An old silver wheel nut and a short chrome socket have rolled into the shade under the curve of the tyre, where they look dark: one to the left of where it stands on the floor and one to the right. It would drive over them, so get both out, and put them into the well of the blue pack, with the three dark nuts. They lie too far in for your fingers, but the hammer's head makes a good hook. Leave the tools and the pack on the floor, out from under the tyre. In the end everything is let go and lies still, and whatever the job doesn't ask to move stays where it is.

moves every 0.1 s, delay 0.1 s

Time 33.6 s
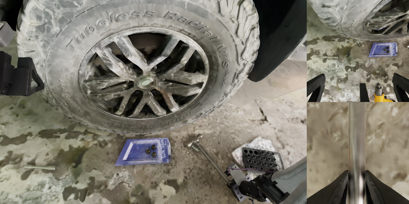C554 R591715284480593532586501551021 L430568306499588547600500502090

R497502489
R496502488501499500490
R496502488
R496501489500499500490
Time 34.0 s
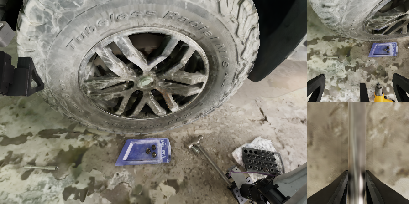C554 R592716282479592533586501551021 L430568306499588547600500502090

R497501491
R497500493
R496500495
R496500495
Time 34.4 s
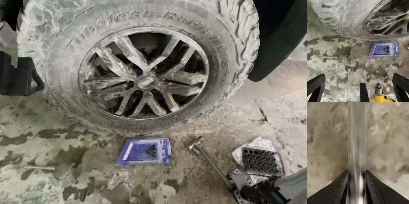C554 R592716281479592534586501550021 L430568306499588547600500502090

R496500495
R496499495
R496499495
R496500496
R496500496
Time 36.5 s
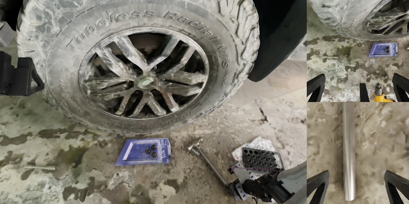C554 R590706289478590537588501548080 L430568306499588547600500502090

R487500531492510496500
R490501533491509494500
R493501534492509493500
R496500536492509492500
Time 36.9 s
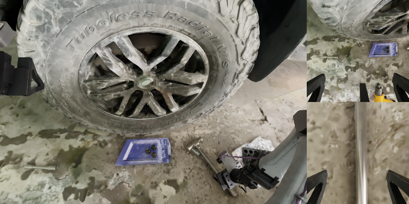C554 R577707297474591531586508550080 L430568306499588547600500502090

R497500538495507491500
R499499542498505489500
R502498542500503489500
R507505534502502489500
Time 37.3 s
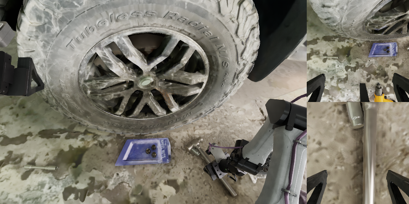C554 R569708306474593527585509553080 L430568306499588547600500502090

R512512524503502490500
R515515515502503490500
R514519505500504491500
R513517501499504492500
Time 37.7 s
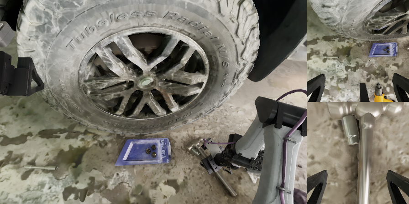C554 R569711310474592529584506554080 L430568306499588547600500502090

R514514504499504491500
R515512506500504491500
R516511507500504491500
R515511505500504491500
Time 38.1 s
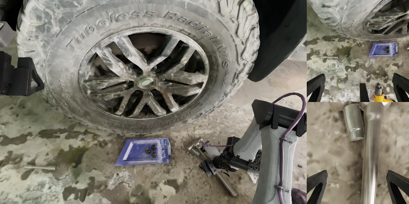C554 R568715309474592528584507554080 L430568306499588547600500502090

R515512504500504491500
R515510504500504491500
R515508506500504491500
R516505508500504491500
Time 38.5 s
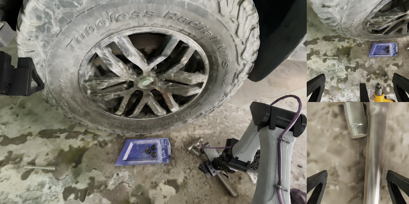C554 R568717308474593527584508554080 L430568306499588547600500502090

R516504509500504491500
R516503508500504491500
R516504506500504491500
R514503505500504492500
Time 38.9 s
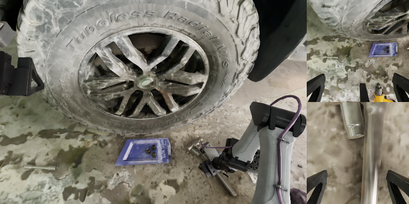C554 R569717309476593528584505554080 L430568306499588547600500502090

R511503503499504494500
R507502501499503496500
R504501500
hold
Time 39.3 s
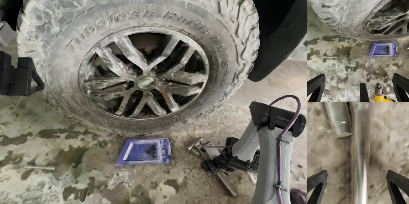C554 R572718310482594528586501551080 L430568306499588547600500502090

hold
hold
hold
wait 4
R499500500500499501460 L500500500500500500476
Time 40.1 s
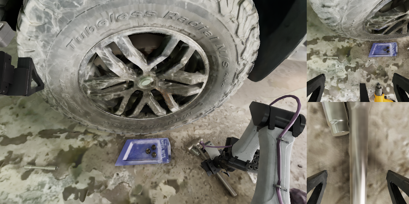C554 R572718310483594528586500551080 L430568306499588547600500502090

R499500500500499501460 L500500500500500500476
R499500499500499501460 L500500500500500500488
R499500499500500501460
R499500499500500501469
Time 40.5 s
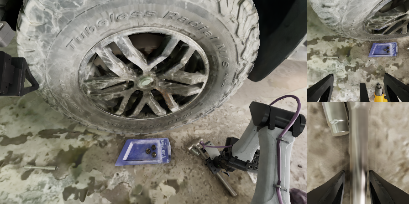C554 R572718310483594528586500551021 L430568306499588547600500502066

R498500499500499501480
R498500499500499501480
R498500499500500501480
R498500499
R498500499
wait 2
L494514502501500500500
L489528503502501500500
L486534504503501500500
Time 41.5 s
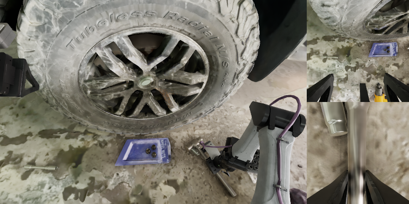C554 R572718310483594528586500551021 L429573306499589545600500503066

R498495507500500502490 L485532508506503500500
R497490514500500504490 L485528513510504501500
R497485519500500505490 L484530514511504501500
R497485520500500505490 L489519513510504501500
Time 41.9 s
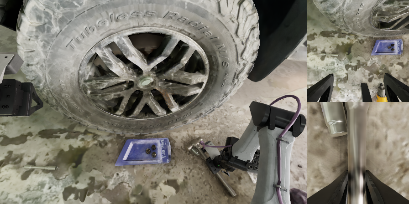C554 R572718311481594528586502551021 L423587305500590544600499503066

R499475522502500503490 L489518515510504501500
R502464524505500501490 L487520516511505501500
R504454529507500499490 L484530513510504501500
R507456534510500498490 L488521511508504501500
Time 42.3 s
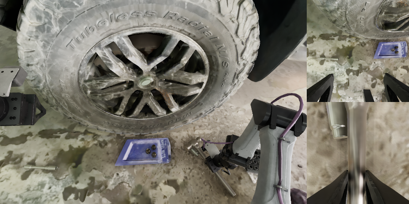C554 R570715308477595522586509551021 L419597306501588548600498502066

R505452540515502496490 L488520514509505502500
R503448544520504495490 L487523516510505502500
R500442543523506494490 L484535513509504501500
R503450544521505494490 L488527511507504500500
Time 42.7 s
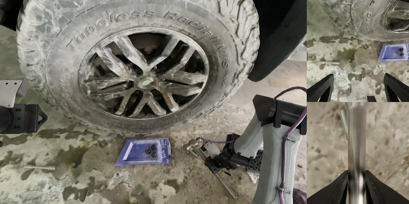C554 R567706306478595523587508549021 L415607307501586551600499501066

R496459540519504495490 L487523514508504501500
R489466535518503495490 L485522516510504501500
R481466530517503496490 L484532514509504501500
R485468532517502497490 L488527511507504500500
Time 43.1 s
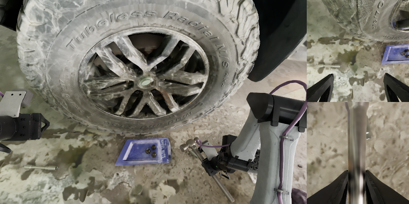C554 R560702302480595524587506549021 L411617309502584554600498500066

R482472533516501498490 L488525512508504501500
R479475537517501497490 L485524514510504502500
R473476538518501497490 L483532513509504502500
R476476542519500498490 L487526511507504501500
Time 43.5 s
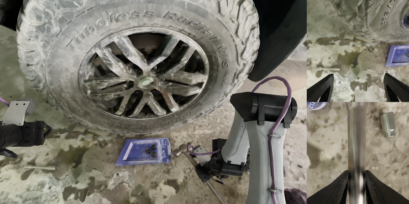C554 R551701297480596521585507552021 L407629310503583556600497499066

R474478535517501500490 L487523513509504502500
R472480531515501500490 L485523514510504502500
R466481529514501499490 L483531512509504502500
R469482531515500500490 L487526509508504501500
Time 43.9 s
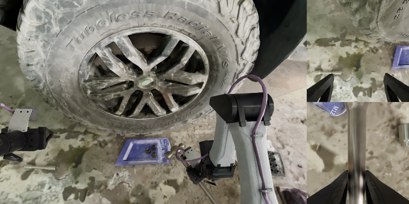C554 R541700294479596519583507556021 L403639311504581558600497498066

R467483529514501501490 L487524511509504502500
R465485529514502501490 L486524512510505502500
R460486527513501500490 L484532512509504502500
R465486529513501501490 L488524509508504501500
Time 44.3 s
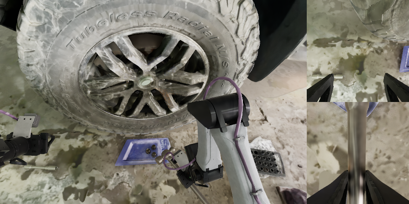C554 R531700290480597516580506560021 L399651312505579561600496496066

R462487530513501502490 L485521513509504503500
R460487531512502501490 L481521516511505504500
R454488530512501500490 L478529517512505504500
R460487530512501502490 L484520513510504503500
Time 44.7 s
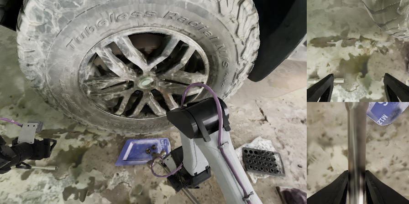C554 R522702287482598513576506564021 L395662314506577563600497494066

R458485533513501503490 L485519512509504503500
R455485536513502503490 L485521513509504502500
R449486535513501502490 L482532512508504501500
R452484535514501504490 L489526506506503500500
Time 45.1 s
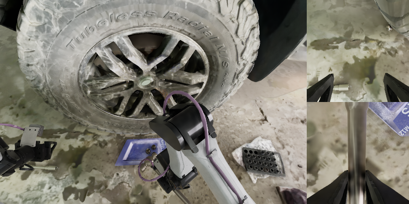C554 R513704286484598511573505568021 L390671316506574567600498493066

R449483536514501505490 L496512504505503500500
R449483537513502504490 L499498505506503501500
R444484538513502504490 L500496505505503500500
R449483537514502505490 L501497504504503500500
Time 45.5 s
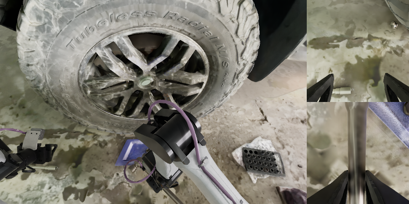C554 R502704288484598510571504571021 L388674316506573568600499492066

R447483536514501506490 L501498503503502499500
R447485534513502505490 L501499501503502499500
R443487533512501504490
R449485532512501505490 L502502499
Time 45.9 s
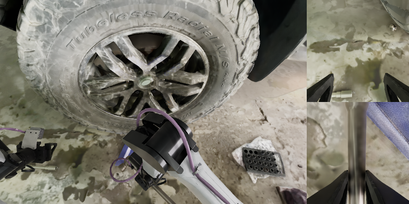C554 R490706290484598511568503573021 L388674317507571570600499491066

R445483533513501505490 L502502499
R442482534512502506490
R436484535512501506490
R443481534513501507490
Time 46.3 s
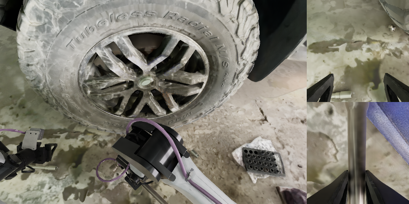C554 R479707292485598511567502574021 L388674317508571570599499490066

R443482530512501506490
R444483526510500505490
R437483528510500504490
R446482525509501505490
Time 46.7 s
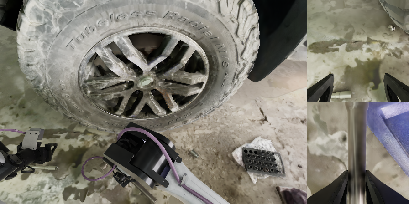C554 R467709294484598512564501577021 L388674317508571570599499490066

R447481523509501505490
R443478526510501506490
R431477531511501508490
R436471533513501510490
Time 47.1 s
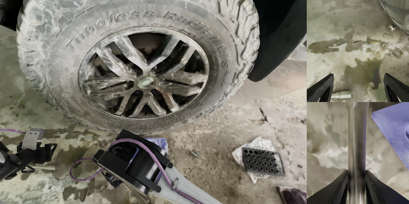C554 R459713293488599508562501578021 L388674317508571570599499490066

R448467531513502510490
R453476532513502511490
R451484536514502513490
R443487541516502516490
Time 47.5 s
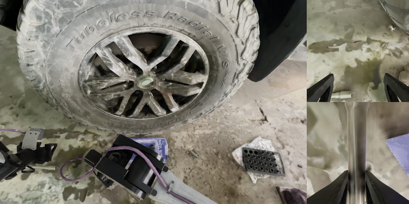C554 R452714295485598510561502579021 L388674317508571570599499490066

R447485539515502516490
R460486532512502511490
R471487526510502508490
R477489522508503505490
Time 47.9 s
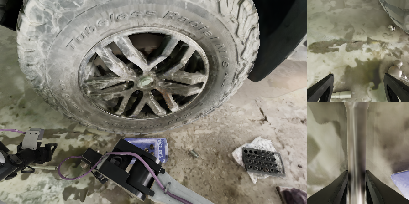C554 R444717299478596515561502579021 L388674317508571570599499490066

R482490519507503504490
R485490518507503503490
R487491517506503502490
R486493517506503502490
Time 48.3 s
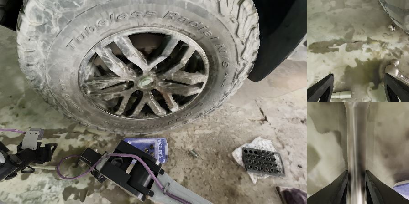C554 R442718300476596515561502579021 L388674317508571570599499490066

R485495518506503502490
R487497517506503502490
R490497516506503502490
R492497514506503502490
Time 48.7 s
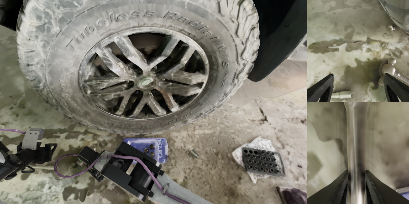C554 R440718302476596515561502579021 L388674317508571570599499490066

R494497513506503502490
R494497513506502502490
R495497513506503502490
R494497513506503502490
R494497512506502502490
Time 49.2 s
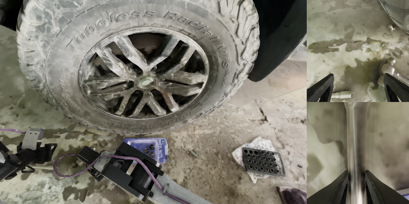C554 R439718302476596515561502579021 L388674317508571570599499490066

R495497511505502502490
R496498510505502502490
R495497510505502502490
R495498509505502502490
R496498509505502502490
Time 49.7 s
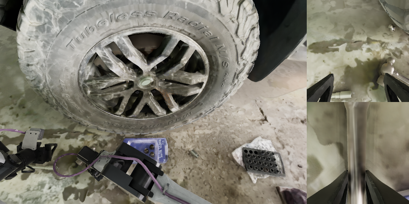C554 R439718302476596516561502579021 L388674317508571570599499490066

R496498508505501502490
R497498508504501502490
R497498508504501502490
R498498506504501501490
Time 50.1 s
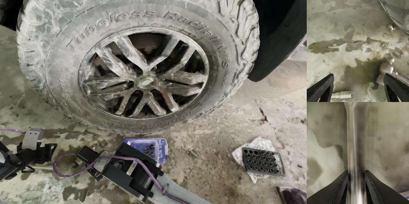C554 R438718303475595517562502579021 L388674317508571570599499490066

R498498505503501501490
R499498504
R500498503
R500498501
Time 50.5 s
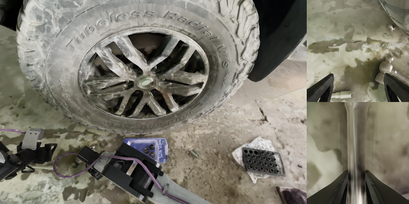C554 R438718304474595520562501578021 L388674317508571570599499490066

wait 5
R501498499
R501498499
hold
R501499499
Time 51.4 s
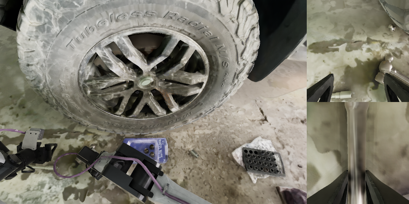C554 R437718304474594521563500578021 L388674317508571570599499490066

R501499499499499499540
R501498499499499499540
R501499498498499499533
R504501492495498498500
R505502491495498498500
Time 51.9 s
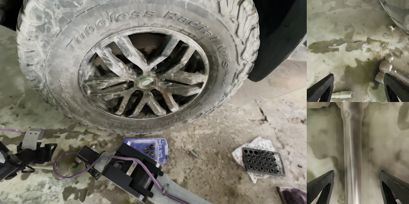C554 R437717307473593525563498577062 L388674317508571570599499490066

R504502491495498498500
R503501492495499498500
R501499495496499499500
R492486501497499499500
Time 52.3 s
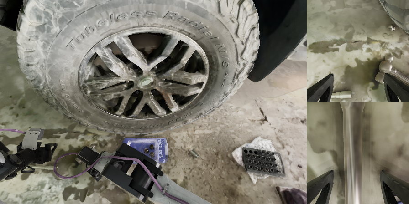C554 R439719304476595521563498578062 L388674317508571570599499490066

R482473508498500499500
R479460511501500502500 L505500498499494501500
R481454510503500505500 L510500496499488501500
R492458505503500505500 L512499495500484502500
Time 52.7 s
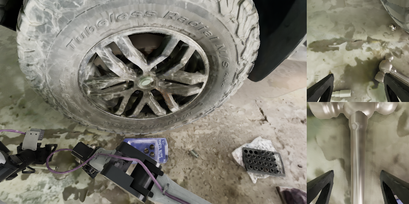C554 R435711306476595520562499578062 L391675315506572569600497494066

R497454509505499508500 L510494499502481503500
R499448514507499512500 L505491501504478505500
R500448517508499513500 L502491501505478505500
R506459520508499512500 L506493499504478503500
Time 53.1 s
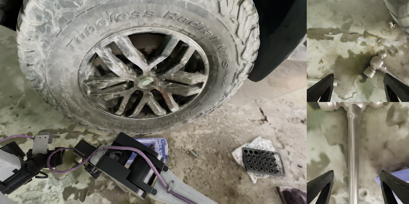C554 R442702305475595520562500579062 L400676311496575566599497510066

R511471520508499511500 L509493497504478502500
R522482516506499508500 L513493496504478502500
R514487513505499506500 L506492499505482502500
R514486514505499506500 L506494497504482501500
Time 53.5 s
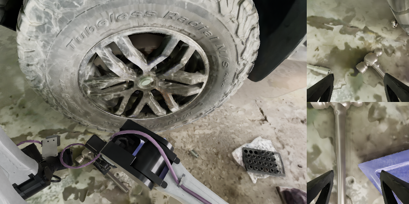C554 R453699307473594522562500578062 L408678307487577562597497525066

R513482515506499507500 L507494497504480501500
R521480514506499507500 L514498492502479500500
R512481514506499507500 L512498494502483499500
R513483517506500507500 L509499491502482499500
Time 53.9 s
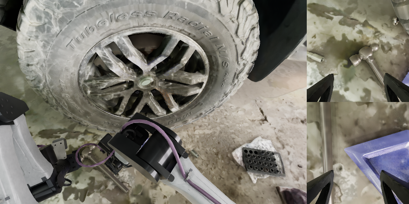C554 R464698308473594522563499578062 L416680304481579558593496536066

R516484517506499507500 L508500488501480499500
R524484515505499506500 L516504482499479499500
R515485514505499506500 L512502486499483499500
R515485516506499506500 L509503483498482500500
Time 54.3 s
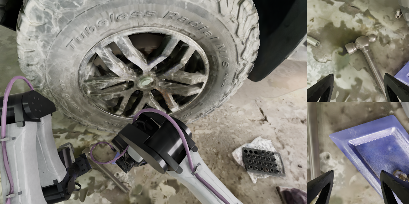C554 R475698310473594523564500577062 L424682299477582552588495547066

R517485516506498507500 L508505478496480500500
R525485513506498506500 L515510469492479500500
R517486514506498506500 L512510471492484500500
R517486516506498505500 L508509466491482502500
